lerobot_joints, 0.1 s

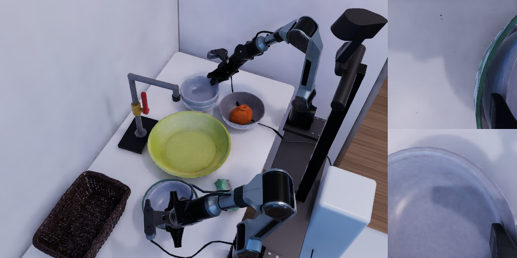R joints -7 95 -44 34 15 -5, 369 -318 82, 51 7 -86, -45 -83 -34, 8. L joints 18 74 -30 -29 37 7, 240 319 92, 35 -20 -92, 49 -79 36, 17. Camera -46 754 1186, 27 -57 -78, -90 -43 0
{"right_j1.pos": -7.0, "right_j2.pos": 95.2, "right_j3.pos": -44.5, "right_j4.pos": 33.8, "right_j5.pos": 14.8, "right_j6.pos": -4.7, "right_grip.pos": 8, "left_j1.pos": 18.3, "left_j2.pos": 73.9, "left_j3.pos": -30.2, "left_j4.pos": -29.2, "left_j5.pos": 37.2, "left_j6.pos": 7.3, "left_grip.pos": 17}

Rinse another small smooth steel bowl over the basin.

{"right_j1.pos": -7.1, "right_j2.pos": 95.2, "right_j3.pos": -43.7, "right_j4.pos": 36.3, "right_j5.pos": 15.2, "right_j6.pos": -7.4, "right_grip.pos": 0, "left_j1.pos": 19.0, "left_j2.pos": 68.7, "left_j3.pos": -36.8, "left_j4.pos": -23.2, "left_j5.pos": 48.3, "left_j6.pos": 0.9, "left_grip.pos": 50}
